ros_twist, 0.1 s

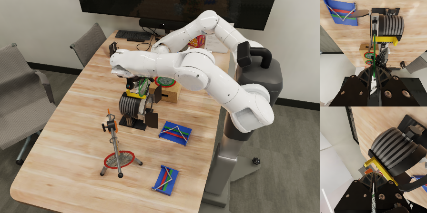R 570 -69 243, 36 78 -50, -64 -18 -75, 0. L 512 -9 361, -1 -64 -77, 100 -2 0, 4. Camera 182 810 1042, 19 -67 -71, -96 -27 0

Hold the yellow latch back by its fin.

right_twist: {linear: {x: 0.065, y: 0.078, z: -0.055}, angular: {x: 0.00, y: 0.00, z: 0.00}}
right_gripper: {position: 0.000}
left_twist: {linear: {x: 0.000, y: -0.008, z: -0.073}, angular: {x: 0.16, y: 0.03, z: -0.01}}
left_gripper: {position: 0.000}
